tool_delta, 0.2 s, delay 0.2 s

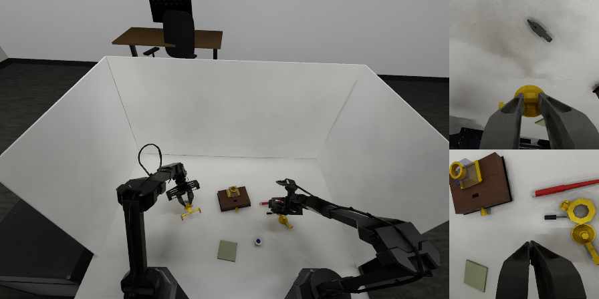R 245 820 428, -33 88 33, 94 35 0, 0. L -152 862 471, 15 94 -30, 89 0 45, 18. Camera 943, 2 72 70, 100 -3 0

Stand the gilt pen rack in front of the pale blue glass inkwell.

R500500500 L500503495499501500486
